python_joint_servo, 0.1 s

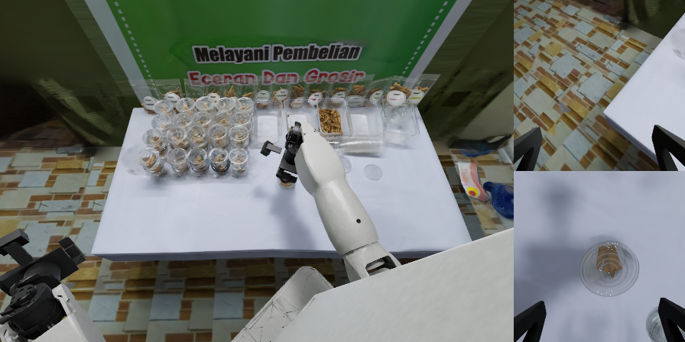R joints 3 3 -23 99 88 -40 90, 433 -373 139, 10 3 -99, 45 -89 2, 90. L joints -3 11 0 -109 1 54 1, 603 281 308, 79 6 -61, -3 -99 -14, 89. Torso joints -532. Base. Head -43 60. Camera 183 3 912, 36 -33 -87, -68 -73 -1
right.servo_j([0.060, 0.053, -0.398, 1.730, 1.530, -0.701, 1.570])
right.gripper.move(0.090)
left.servo_j([-0.052, 0.186, -0.003, -1.905, 0.026, 0.939, 0.018])
left.gripper.move(0.089)
torso.move(-0.532)
base.move(0.000, 0.000, 0.000)
head.move(-0.752, 1.052)

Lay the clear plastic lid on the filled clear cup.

right.servo_j([0.105, 0.090, -0.419, 1.791, 1.473, -0.677, 1.544])
base.move(0.000, 0.000, -0.001)
head.move(-0.751, 1.053)
